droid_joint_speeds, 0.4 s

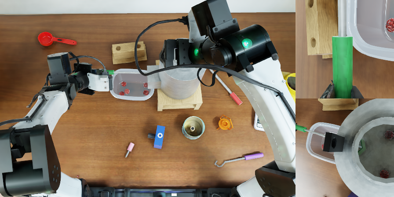R joints 26 99 113 -73 -9 22, 360 -44 324, 39 37 -85, 19 -93 -32, 95. L joints 6 96 52 -5 29 96, 417 214 114, 61 -43 -66, -74 -3 -67, 15. Camera 30 33 898, 35 1 -94, 1 -100 -1

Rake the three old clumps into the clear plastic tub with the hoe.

[0.00, 0.00, 0.00, 0.00, 0.00, 0.00, 0.01, -0.04, 0.08, 0.12, -0.08, 0.04, 0.05, 1.00]
